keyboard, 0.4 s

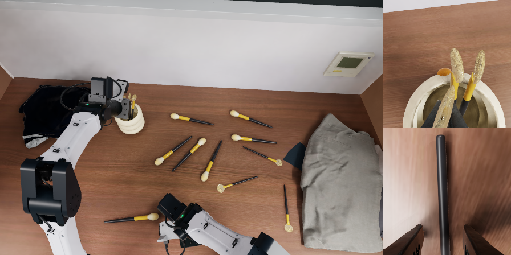R 9 889 82, -1 100 -2, -14 2 99, 33. L -235 777 508, 14 77 62, 98 -3 -19, 7. Camera 903, 2 88 47, 100 -2 0

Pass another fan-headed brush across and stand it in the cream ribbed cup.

L> x7
